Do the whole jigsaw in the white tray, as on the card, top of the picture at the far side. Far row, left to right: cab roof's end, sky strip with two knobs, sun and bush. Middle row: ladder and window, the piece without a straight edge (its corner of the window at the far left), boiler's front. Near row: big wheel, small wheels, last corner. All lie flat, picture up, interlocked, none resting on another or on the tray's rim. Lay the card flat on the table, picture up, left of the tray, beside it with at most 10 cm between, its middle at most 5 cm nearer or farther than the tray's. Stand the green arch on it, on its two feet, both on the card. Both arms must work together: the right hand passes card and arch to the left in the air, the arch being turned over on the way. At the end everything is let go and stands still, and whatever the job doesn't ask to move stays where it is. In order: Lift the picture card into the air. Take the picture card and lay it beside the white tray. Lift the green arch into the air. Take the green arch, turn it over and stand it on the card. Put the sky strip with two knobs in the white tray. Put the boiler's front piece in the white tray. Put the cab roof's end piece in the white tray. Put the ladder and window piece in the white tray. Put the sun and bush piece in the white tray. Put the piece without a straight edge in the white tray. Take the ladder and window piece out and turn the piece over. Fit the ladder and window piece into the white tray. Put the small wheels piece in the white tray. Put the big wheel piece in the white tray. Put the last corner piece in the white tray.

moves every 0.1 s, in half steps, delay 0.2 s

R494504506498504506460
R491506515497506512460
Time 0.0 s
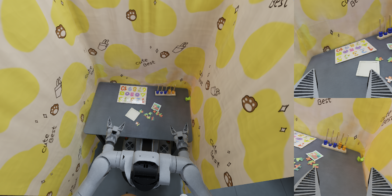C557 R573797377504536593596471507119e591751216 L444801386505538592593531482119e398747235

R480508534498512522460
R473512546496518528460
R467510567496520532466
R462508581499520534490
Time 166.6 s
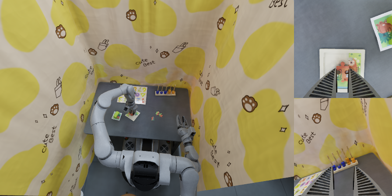C557 R578793393492517598591542500047e557779228 L472842423500600501417500555026e439705373

L500504500e516494501
Le514492501
L502496504
hold
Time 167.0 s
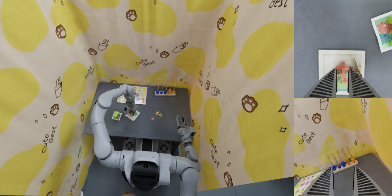C557 R578793393492517598591542500047e557779228 L471843422500600501416500555026e440705373

hold
hold
hold
hold
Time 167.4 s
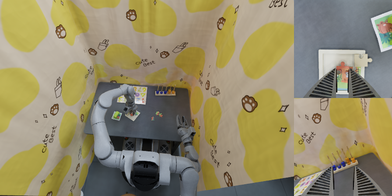C557 R578793393492517598591542500047e557779228 L472843422500600501416500555026e441705373

hold
L502500500
L504500500
hold
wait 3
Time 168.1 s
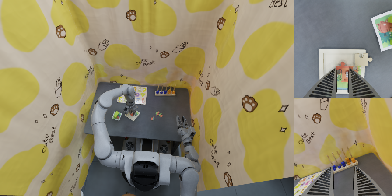C557 R578793393492517598591542500047e557779228 L472843423500600501417500555026e441705373

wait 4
L500500500498500500514
L500500500500500500506
L498502494
hold
hold
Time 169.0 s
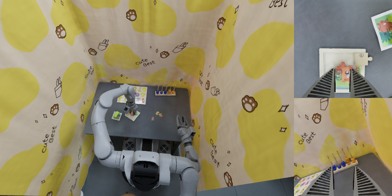C557 R578793393492517598591542500047e557779228 L472843423500600501417500555033e442705373

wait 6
L500494502
L500490502
L500488502498502500482
L500488502498502500482
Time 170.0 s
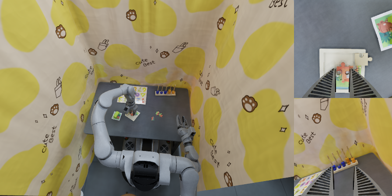C557 R578793393492517598591542500047e557779228 L472843423500600501416500555032e441704373

L509492519500502502494
L519496533
L518502527
L511506517e552510500
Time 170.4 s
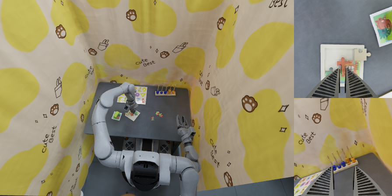C557 R578793393492517598591542500047e557779228 L473840425501600501416501555012e443704373

L505508508e538504499
L509500509
L506504504
L502508500
